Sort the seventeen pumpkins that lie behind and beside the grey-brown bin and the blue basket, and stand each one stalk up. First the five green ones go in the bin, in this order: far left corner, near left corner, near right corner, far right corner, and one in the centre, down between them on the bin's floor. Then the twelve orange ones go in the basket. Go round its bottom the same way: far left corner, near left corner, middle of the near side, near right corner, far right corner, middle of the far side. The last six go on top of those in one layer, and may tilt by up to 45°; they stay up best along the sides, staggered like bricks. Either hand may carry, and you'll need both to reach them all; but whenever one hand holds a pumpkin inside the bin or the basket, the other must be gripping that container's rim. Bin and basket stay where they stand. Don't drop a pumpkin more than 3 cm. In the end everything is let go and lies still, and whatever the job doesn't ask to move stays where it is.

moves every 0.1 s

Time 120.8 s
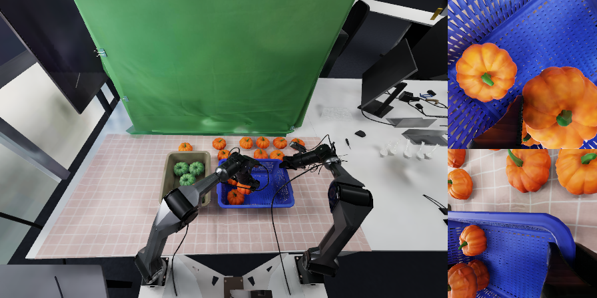C551 R579692378450582527585552498018 L534689349523597508578487439078

L510506494499501501500
L508506494
L507506495
L507506494
L507505494
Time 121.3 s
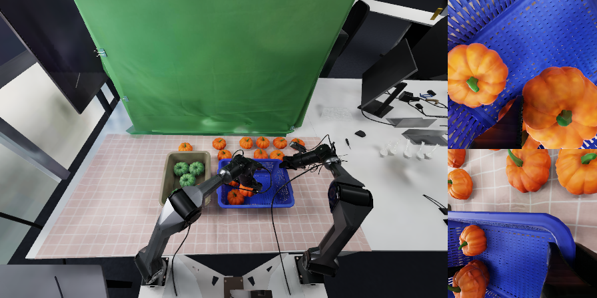C551 R579692378450582527585552498018 L537691347522597507577487438078

L508505494500501500500
L506503495
L504502497
L503500498
L502499498
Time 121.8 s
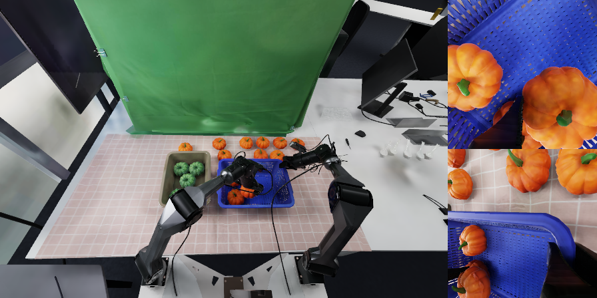C551 R579692378450582527585552498018 L538693346522597506577487438078

L502499498
L502499498
L502499498
L502499498
L502499498
L502499498
L502499498
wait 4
L506499497500498500500
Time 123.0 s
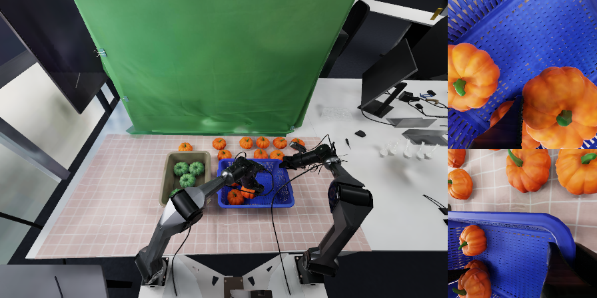C551 R579692378450582527585552498018 L539693345522597506577487438078

L512500493499498501500
L513511492498498502500
L508524492497498504500
L502530494497498505500
L501530497499499504500
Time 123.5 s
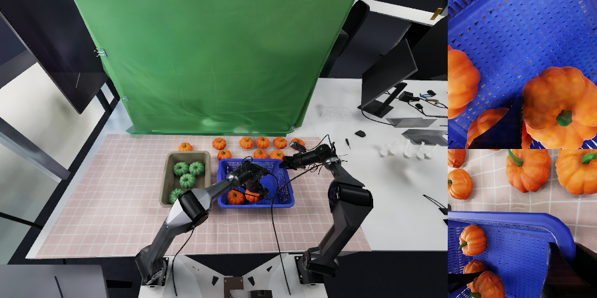C551 R579692378450582527585552498018 L544698343521598505579486440078

L500524499
L499519499
L498512499500500501514
L497507499500500501511
L497505499499500501505
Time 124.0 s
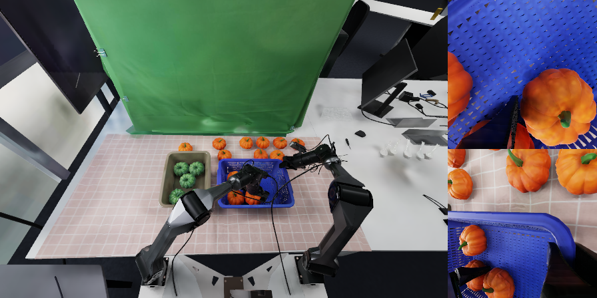C551 R579692378450582527585552498018 L545703343520598505579487440089

L496504499
L496504499
L496504499
L495496500
L494488500501500501500
L491473506502498500500
L488458512504497498500
